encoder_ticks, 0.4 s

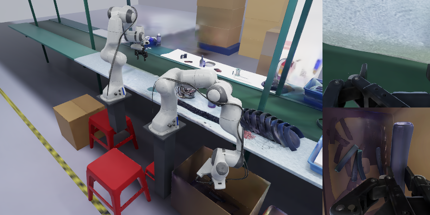R joints -75 73 -14 -105 70 137 -60, 39 -701 452, 41 29 -87, 91 -7 41, 22. L joints 5 14 21 -127 -9 140 19, 493 544 861, 0 0 -100, -21 98 0, 88. Camera -917 -1127 1675, 60 59 -54, 70 -71 0
1196,2881,1886,857,2841,3610,1360,22,2100,2205,2289,599,1945,3640,2262,88

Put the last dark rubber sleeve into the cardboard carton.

1174,2951,1910,940,2864,3628,1335,0,2100,2205,2289,599,1945,3641,2262,88
